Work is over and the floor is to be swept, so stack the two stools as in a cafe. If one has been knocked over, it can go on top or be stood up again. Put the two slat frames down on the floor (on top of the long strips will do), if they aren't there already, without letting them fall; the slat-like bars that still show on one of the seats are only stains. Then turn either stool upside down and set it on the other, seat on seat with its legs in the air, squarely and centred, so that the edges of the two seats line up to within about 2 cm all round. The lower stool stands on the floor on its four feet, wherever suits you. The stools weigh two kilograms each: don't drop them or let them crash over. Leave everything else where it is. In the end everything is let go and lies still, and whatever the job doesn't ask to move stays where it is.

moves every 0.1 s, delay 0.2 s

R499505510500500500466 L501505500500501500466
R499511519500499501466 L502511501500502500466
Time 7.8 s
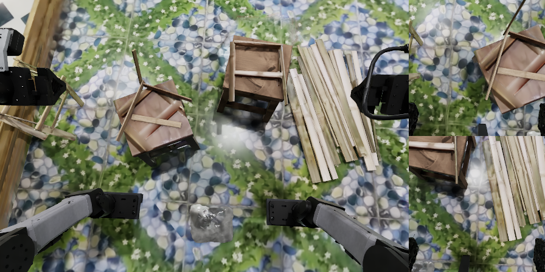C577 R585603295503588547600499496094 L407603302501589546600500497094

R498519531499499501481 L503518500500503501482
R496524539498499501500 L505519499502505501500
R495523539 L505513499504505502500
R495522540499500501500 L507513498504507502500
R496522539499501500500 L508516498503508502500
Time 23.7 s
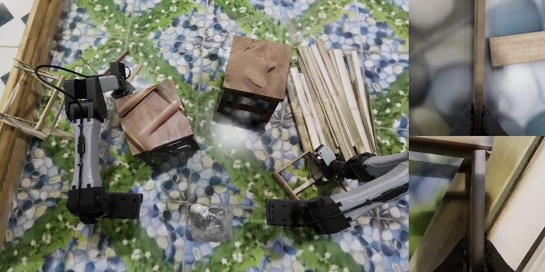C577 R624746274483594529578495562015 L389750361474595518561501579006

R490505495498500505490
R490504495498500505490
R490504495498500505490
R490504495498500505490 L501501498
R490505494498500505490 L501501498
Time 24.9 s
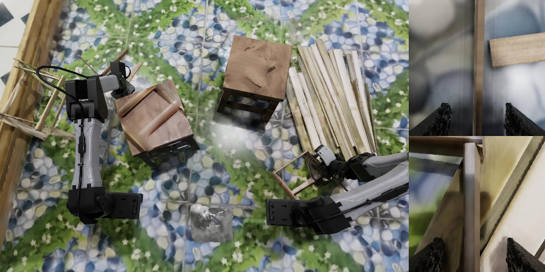C577 R624746274483594529579495562058 L388750362471594519560502580051

R505479492 L505486495
R503461489499499500500 L509473491
R501443487498498500500 L511456495
R479440494494493500500 L511436500505499497500
R457447500490488500500 L510425503508497494500
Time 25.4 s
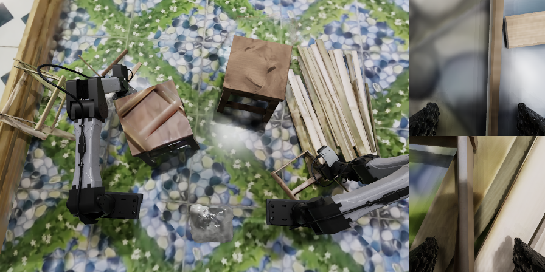C577 R626739272486594530578492562062 L391751355472595513560507580062

R442466502487486501500 L506433504508494491500
R437480503487486502500 L504447506509492488500
R444488499487490502500 L503462501507492486500
R467490497491496501500 L503475495504494488500
R472489501493497498500 L500479495504493488500
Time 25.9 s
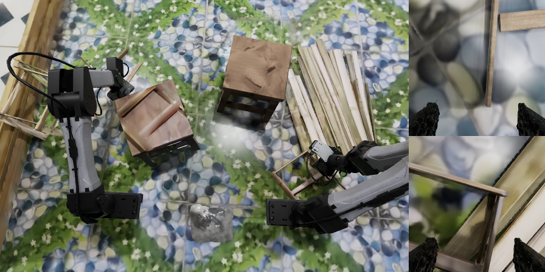C577 R608727275483597517563497577062 L394733353476596515556501583062

R469489503494496497500 L500478498505493487500
R460489505495493496500 L501476497505492485500
R469490504496495497500 L500475503506494488500
R472491505498497497500 L500476503506493488500
R472492506499497496500 L502478500505493487500
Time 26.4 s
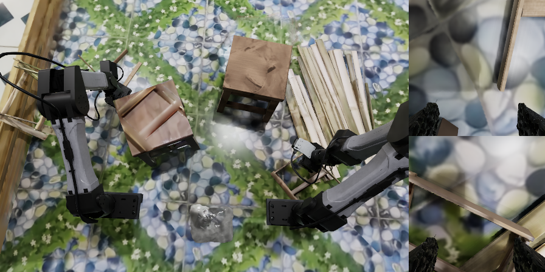C577 R593726276483598508552502586062 L393732347486598511548497588062

R464492509499494495500 L502480496504492486500
R471492507499496496500 L501479499505493488500
R472492505500497496500 L501480500505493488500
R472492506502497496500 L502480499505492488500
R463492506502494495500 L502481497505491486500
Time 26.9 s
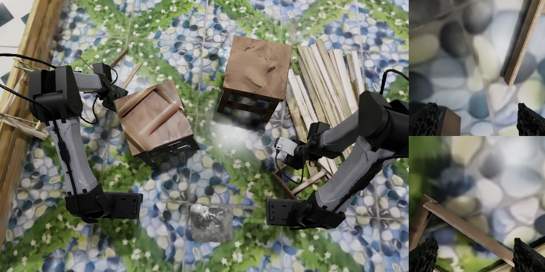C577 R581726279487599505543501590062 L393733343494599509539494592062

R471492505502496497500 L501480500506493489500
R472492506503497496500 L501481501506493488500
R471492506504498496500 L502481501506492488500
R462492506505494496500 L503482499506491486500
R471492505504496497500 L502481502506493489500
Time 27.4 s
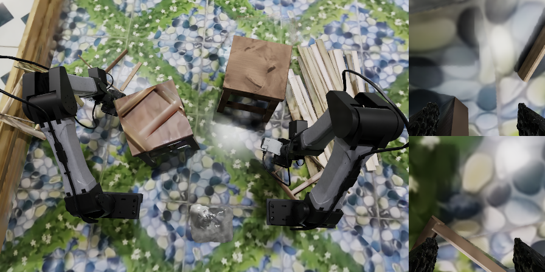C577 R567726280490599505531498595062 L393734338503600508530491595062

R473492505506498497500 L502481501506493489500
R471492505507498497500 L502481501506492488500
R461492505508495497500 L503482498506491487500
R470492504506497498500 L502482501506493489500
R472493505507498499500 L502482501506492488500
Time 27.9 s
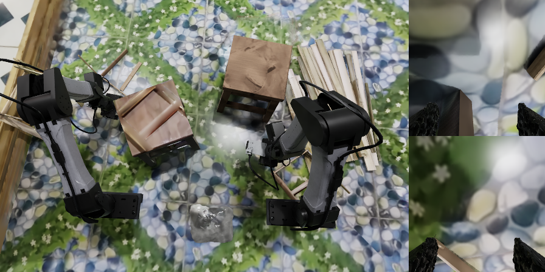C577 R552726280492599509517492598062 L393735333512599508519490598062

R470493505508498498500 L503481502506492488500
R461493505510495498500 L503483499506491486500
R468493505509496499500 L503482501506493489500
R469493508510498499500 L503482501506493488500
R467493509512499499500 L505483501506492487500
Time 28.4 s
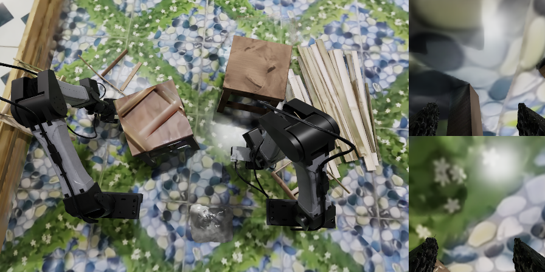C577 R538726278492599515504485599062 L392736329521597509508489599062

R457493508514496500500 L505484498505491486500
R466494506511497500500 L504484500505493488500
R469494506511499500500 L505484499505493487500
R469495505512499500500 L507485498505493486500
R461495502514497500500 L508487495504492484500
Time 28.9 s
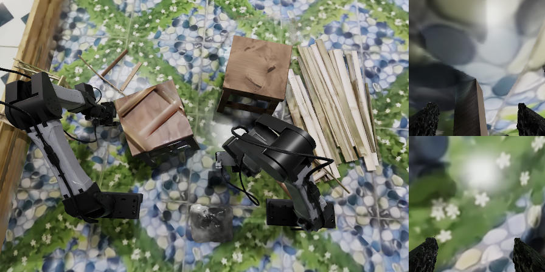C577 R525724279490596526495474596062 L392736327528595512498488599062

R470496502511498500500 L507487497504493487500
R470494504512499501500 L508488497504493486500
R469493504514499501500 L511490494504493484500
R462493503516498501500 L512491493504493483500
R455491500518496502500 L513492492503493481500
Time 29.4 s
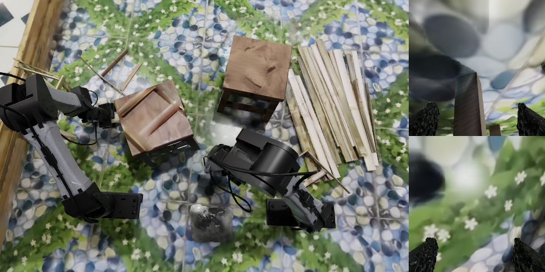C577 R512723278488592537487461591062 L393735325537592515489488599062

R455490502519497503500 L515494491503493480500
R460489504519498504500 L517495490502494479500
R460488504519499504500 L518496491502494478500
R459486505520499504500 L518494493502494478500
R460485505520500505500 L517492496503495478500
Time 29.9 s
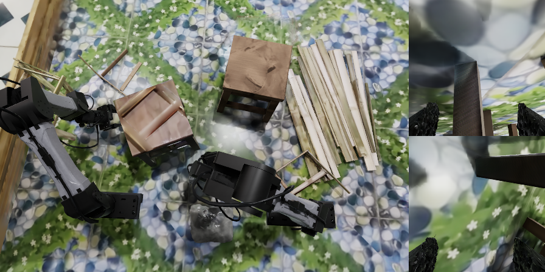C577 R494722275480583552478445580062 L394735323548585521480488597062

R458483506521500505500 L518489497503495478500
R461483507521501505500 L518488497503496477500
R463483508520501505500 L519488496502496477500
R474484508516502504500 L517489496501497481500
R479485509514502503500 L516488495501497482500
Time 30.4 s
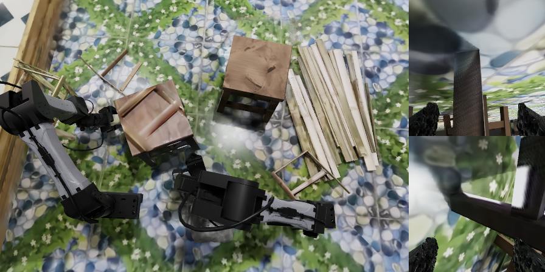C577 R478719274473570566477429566062 L397736324560576526473489596062

R481485509513502502500 L516487495501497483500
R480486508513502502500 L514488496501497483500
R481487505512501502500 L513488495501497484500
R484488504510501502500 L512488495500497485500
R487489504509501502500 L512488494500497486500
